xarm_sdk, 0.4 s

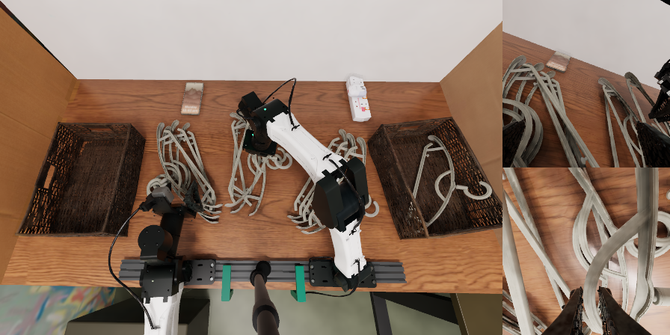R 379 21 96, 4 14 -99, -18 -97 -15, 11. L 241 238 171, 99 -7 -14, -1 -93 36, 89. Camera 61 31 791, 36 1 -93, 1 -100 -1
right.set_servo_cartesian([379.0, 20.8, 96.3, -171.6, -0.5, -10.7])
right.set_gripper_position(103)
left.set_servo_cartesian([240.7, 237.7, 170.5, 110.6, -67.1, 66.9])
left.set_gripper_position(850)

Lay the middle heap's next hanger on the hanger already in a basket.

right.set_servo_cartesian([384.5, 24.5, 132.6, -169.4, -2.7, -10.8])
right.set_gripper_position(0)
left.set_servo_cartesian([240.7, 237.7, 170.5, 110.5, -67.1, 67.0])
